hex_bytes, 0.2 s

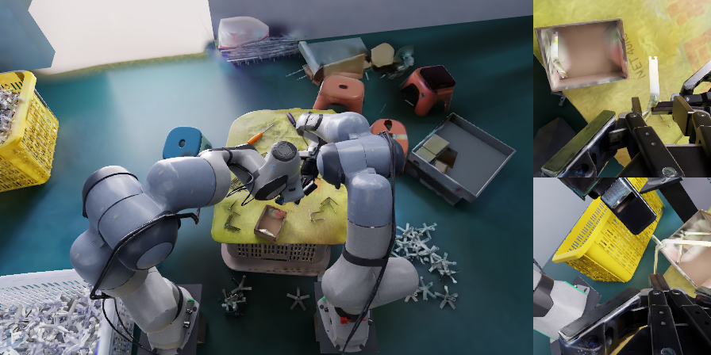R 118 1071 551, -40 27 -88, -58 67 47, 2. L 79 1011 543, 9 99 13, 48 -16 86, 37. Camera 1188, 0 85 52, 100 0 0

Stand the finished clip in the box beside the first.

8017F77FD800800800FFE7FB7FD7FC8138017FB961
